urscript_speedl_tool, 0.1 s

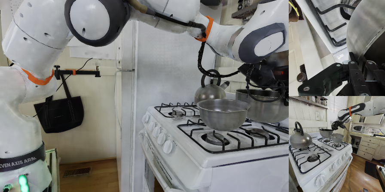R 498 86 482, 52 80 29, 7 -38 92, 9. Camera 232, 1 17 99, 100 -3 0

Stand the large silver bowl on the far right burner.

speedl(in_tool([-0.002, 0.002, -0.004, 0.00, 0.00, 0.00]), a=5)
rq_move(254)
